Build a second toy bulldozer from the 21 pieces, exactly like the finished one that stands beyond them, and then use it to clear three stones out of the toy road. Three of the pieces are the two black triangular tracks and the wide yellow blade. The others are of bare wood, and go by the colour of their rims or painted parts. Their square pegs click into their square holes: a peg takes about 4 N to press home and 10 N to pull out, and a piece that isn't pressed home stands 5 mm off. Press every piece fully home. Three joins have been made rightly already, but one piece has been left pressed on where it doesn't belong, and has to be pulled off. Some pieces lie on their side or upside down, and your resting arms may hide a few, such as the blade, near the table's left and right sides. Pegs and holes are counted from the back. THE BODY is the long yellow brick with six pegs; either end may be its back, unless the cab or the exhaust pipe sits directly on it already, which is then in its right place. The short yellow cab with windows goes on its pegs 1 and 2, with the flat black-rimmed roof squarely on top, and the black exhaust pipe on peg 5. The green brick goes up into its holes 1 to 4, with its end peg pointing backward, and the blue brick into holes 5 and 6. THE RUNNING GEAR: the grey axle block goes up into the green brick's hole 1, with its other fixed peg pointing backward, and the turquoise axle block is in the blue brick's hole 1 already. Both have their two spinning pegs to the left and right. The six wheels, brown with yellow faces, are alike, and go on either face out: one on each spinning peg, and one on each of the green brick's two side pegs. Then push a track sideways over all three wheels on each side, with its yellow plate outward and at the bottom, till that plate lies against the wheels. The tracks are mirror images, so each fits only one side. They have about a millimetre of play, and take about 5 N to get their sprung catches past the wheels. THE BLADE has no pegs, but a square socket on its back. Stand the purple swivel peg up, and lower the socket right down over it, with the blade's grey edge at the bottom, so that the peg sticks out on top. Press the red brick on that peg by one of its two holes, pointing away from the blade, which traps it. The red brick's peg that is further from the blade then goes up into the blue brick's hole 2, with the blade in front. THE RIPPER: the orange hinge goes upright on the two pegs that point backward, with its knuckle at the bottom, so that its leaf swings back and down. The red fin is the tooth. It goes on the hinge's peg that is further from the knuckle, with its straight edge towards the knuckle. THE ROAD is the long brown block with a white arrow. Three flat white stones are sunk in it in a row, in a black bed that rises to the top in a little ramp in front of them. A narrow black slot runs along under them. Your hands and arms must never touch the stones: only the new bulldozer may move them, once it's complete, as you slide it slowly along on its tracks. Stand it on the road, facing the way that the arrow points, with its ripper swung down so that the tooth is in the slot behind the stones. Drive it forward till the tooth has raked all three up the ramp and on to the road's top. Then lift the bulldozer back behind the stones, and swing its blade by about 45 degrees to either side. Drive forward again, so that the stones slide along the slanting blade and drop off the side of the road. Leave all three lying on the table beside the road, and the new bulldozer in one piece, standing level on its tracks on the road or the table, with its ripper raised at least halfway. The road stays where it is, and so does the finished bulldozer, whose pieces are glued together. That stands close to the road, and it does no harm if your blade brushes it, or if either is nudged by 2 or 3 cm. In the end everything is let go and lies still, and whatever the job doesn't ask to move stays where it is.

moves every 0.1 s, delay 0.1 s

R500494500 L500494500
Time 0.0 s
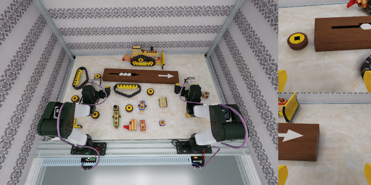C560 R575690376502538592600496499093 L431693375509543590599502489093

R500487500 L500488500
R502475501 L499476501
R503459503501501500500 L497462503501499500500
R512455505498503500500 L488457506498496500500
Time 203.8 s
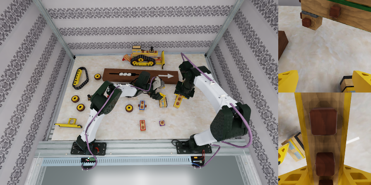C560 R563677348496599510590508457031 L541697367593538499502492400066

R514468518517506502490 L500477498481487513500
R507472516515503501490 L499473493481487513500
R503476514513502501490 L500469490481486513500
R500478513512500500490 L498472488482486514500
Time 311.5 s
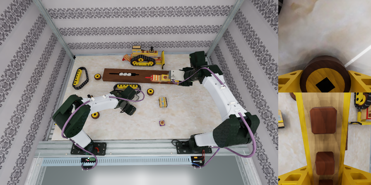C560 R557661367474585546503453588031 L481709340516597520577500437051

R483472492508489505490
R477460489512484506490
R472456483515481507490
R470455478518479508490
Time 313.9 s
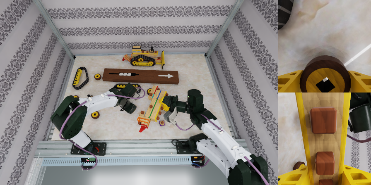C560 R528669330411533532473406520031 L482702341517596520577500437051

R495503485514492504490 L509450493500502498490
R496503487510493503490 L511446490500503497490
R497499491508495502490 L512444485499503496490
R497495494507496502490 L512447481499504496490
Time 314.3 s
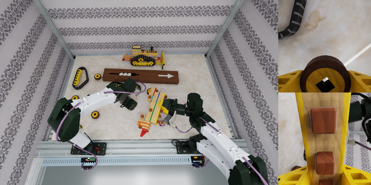C560 R527670328409528531475404513031 L484690342518596521576500436051

R498496494506497501490 L513447476498504495490
R498498494505497501490 L514448473497505494490
R499499494504497501490 L514451472497505494490
R499500494504497501490 L515451469497505493490
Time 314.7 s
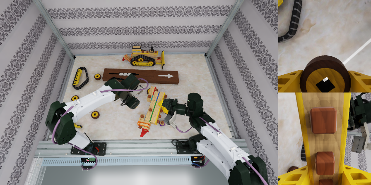C560 R527669328409527531475404511031 L488679339521596520573498432051

R499500494503498500490 L516452465496506492490
R499500495503498500490 L516454465496506492490
R499501495503498500490 L515453463496506491490
R499501495503498500490 L514453461496506491490
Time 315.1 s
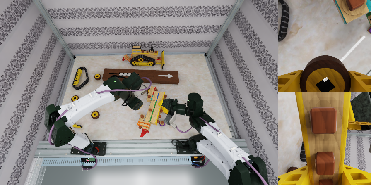C560 R527669328408526530476404510031 L494668332528595516568493427051

R499501495503498500490 L512455461496506491490
R499501495503498500490 L511459456495507490490
R499501495503498500490 L509464452495508490490
R499501495503498500490 L507469452494508490490
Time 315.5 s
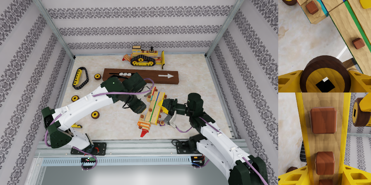C560 R527669327408526530475404509031 L499660322534593511562487422051

R499500496 L505482459495507491490
R500500498 L503493467496505492490
L502502473497504493490
L505503478498503493490
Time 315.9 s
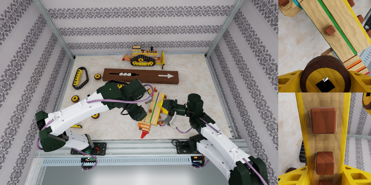C560 R527669327408526529475403508031 L500659313538592506556482419051

L508495485499502491490
L510492490501501491490
L510491493501500491490
L509493493502500492490
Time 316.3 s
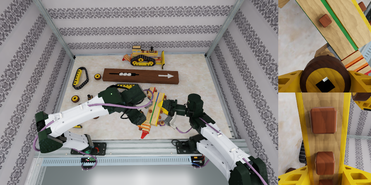C560 R527669326408526529475403507031 L500663310538592504555481419051

L508495494502500493490
L507495495503500493490
L507494497503500493490
L507491497503500493490
